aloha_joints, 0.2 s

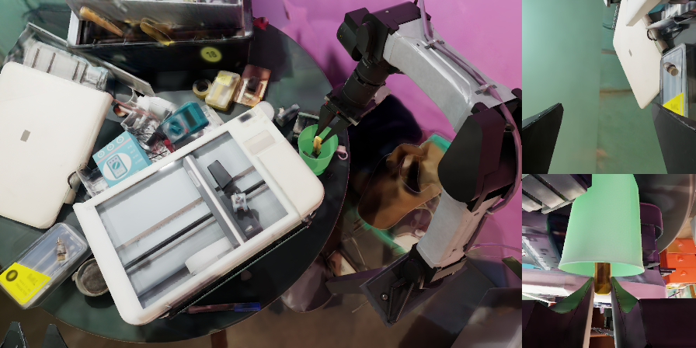R joints -11 113 99 -85 -22 67, 338 -269 139, -8 40 -91, -98 -19 0, 15. L joints 39 51 20 6 73 112, 284 330 191, 80 -59 -12, -12 4 -99, 86. Camera 150 7 764, 28 -18 -94, -53 -85 1
[0.674, 0.892, 0.348, 0.111, 1.280, 1.946, 0.99, -0.187, 1.978, 1.722, -1.480, -0.382, 1.167, 0.18]

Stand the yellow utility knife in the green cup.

[0.674, 0.892, 0.348, 0.111, 1.280, 1.946, 1.00, -0.200, 1.972, 1.724, -1.477, -0.408, 1.148, 0.00]
